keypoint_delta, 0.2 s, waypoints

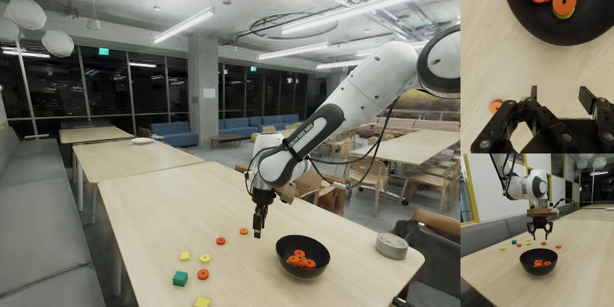R 105 451 692, -4 100 0, -33 -2 -94, 59. Camera 550, 0 24 97, 100 -1 0

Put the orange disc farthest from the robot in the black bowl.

R413521546507498496514501503
